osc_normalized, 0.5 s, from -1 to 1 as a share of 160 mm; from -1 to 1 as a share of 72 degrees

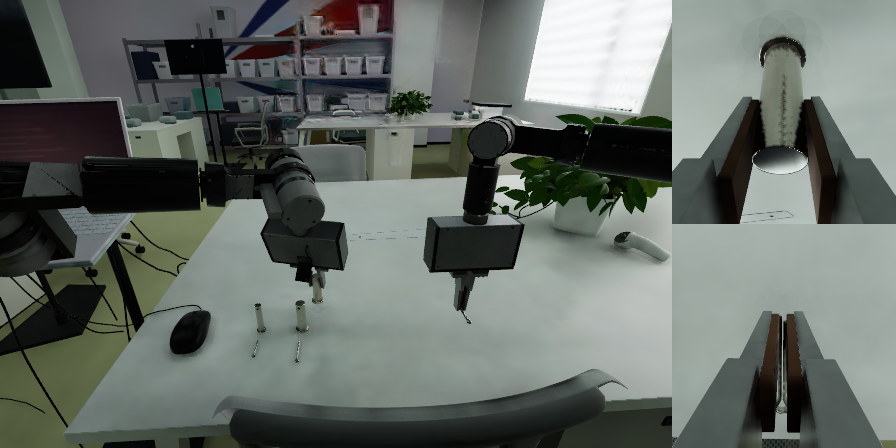R 594 -225 78, -1 0 -100, 4 -100 0, 3. L 682 43 71, 36 -10 -93, 26 97 0, 19. Base. Camera 121 -1 458, 91 0 -42, -1 -100 -2

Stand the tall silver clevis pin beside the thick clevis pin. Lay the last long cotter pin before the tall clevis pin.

[0.029, -0.018, 0.085, -0.001, -0.006, -0.034, 1.00, -0.374, -0.300, -0.085, 0.000, -0.003, -0.003, 0.87, 0.000, 0.000, 0.000]
